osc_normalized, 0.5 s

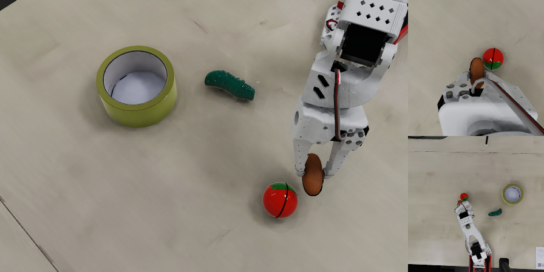R 193 100 49, 35 17 -92, 68 -73 12, 23. Camera 414 169 530, -29 -34 -89, -74 67 -2

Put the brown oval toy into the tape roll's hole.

[0.056, -0.214, 0.237, -0.068, -0.020, -0.050, 0.86]
